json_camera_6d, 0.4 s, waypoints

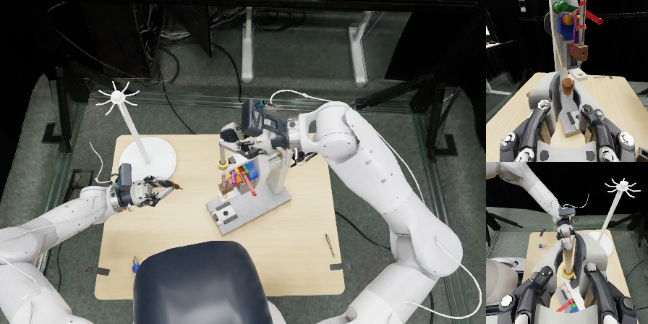R -44 -46 840, -97 8 24, 3 -90 44, 12. L -208 69 1084, 96 -24 -12, 17 88 -44, 13. Camera 1255, 2 -44 -90
{"right": {"position": [-0.044, -0.046, 0.840], "rotation": [-0.248, -0.435, -0.866, 0.033, -0.897, 0.441], "gripper": 0.012}, "left": {"position": [-0.208, 0.069, 1.084], "rotation": [-0.211, -0.399, -0.892, 0.169, 0.884, -0.436], "gripper": 0.013}}

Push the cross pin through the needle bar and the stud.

{"right": {"position": [-0.044, -0.036, 0.859], "rotation": [-0.244, -0.440, -0.864, 0.032, -0.894, 0.447], "gripper": 0.000}, "left": {"position": [-0.208, 0.070, 1.084], "rotation": [-0.213, -0.399, -0.892, 0.167, 0.884, -0.436], "gripper": 0.000}}
